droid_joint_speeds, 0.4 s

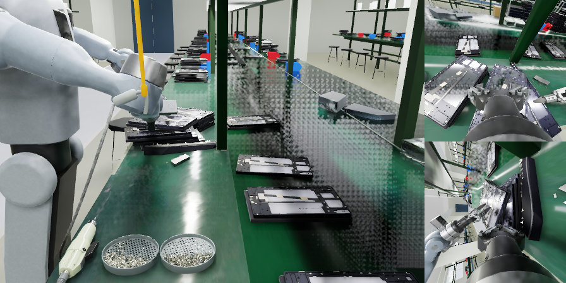R joints -169 -86 102 95 156 0 13, 257 360 90, -11 87 -48, 8 -48 -87, 0. L joints 154 -32 -97 -116 -78 25 13, 321 485 86, 63 -16 -76, -8 -99 13, 103. Camera 467 -961 472, 1 95 -32, 100 -1 0

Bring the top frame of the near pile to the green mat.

[-0.02, -0.01, -0.04, -0.05, -0.02, 0.00, -0.05, 1.00, -0.01, 0.04, 0.07, 0.03, 0.01, -0.06, -0.01, 0.00]
